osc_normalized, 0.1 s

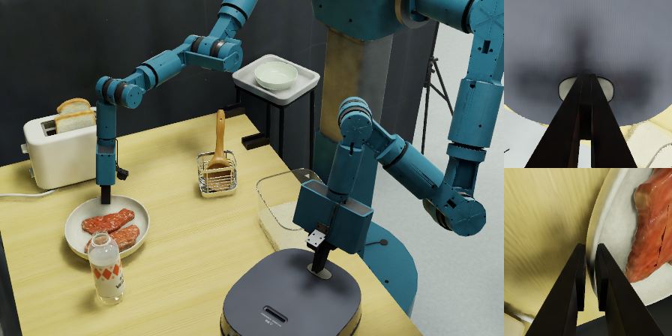R 646 -240 58, 24 14 -96, 46 85 24, 8. L 495 383 223, 28 6 -96, 18 -98 -1, 0. Base. Head -3 53. Camera 1152 980 1170, -49 -61 -62, -77 63 0

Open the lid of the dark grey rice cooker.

[0.000, 0.000, 0.000, 0.000, 0.000, 0.000, 1.00, -0.002, 0.000, -0.005, 0.000, 0.000, 0.000, 1.00, 0.000, 0.000, 0.000, 0.000, 0.000]
